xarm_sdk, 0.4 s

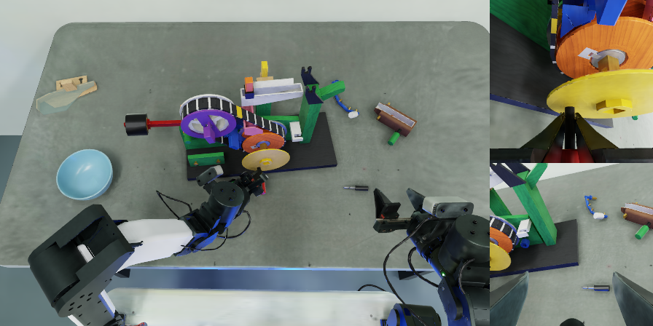R 241 -267 202, 86 24 -45, 12 -95 -28, 69. L 337 -8 68, 76 -47 -44, 7 -61 79, 9. Camera -2 7 851, 43 2 -90, 2 -100 -1
right.set_servo_cartesian([241.0, -267.2, 201.8, -147.9, -58.2, -20.9])
right.set_gripper_position(670)
left.set_servo_cartesian([337.2, -7.8, 68.4, 119.1, -25.8, 44.5])
left.set_gripper_position(84)

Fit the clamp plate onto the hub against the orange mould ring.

right.set_servo_cartesian([241.2, -267.2, 201.8, -147.8, -58.2, -21.0])
right.set_gripper_position(673)
left.set_servo_cartesian([341.1, -7.6, 69.8, 118.7, -25.6, 44.9])
left.set_gripper_position(0)
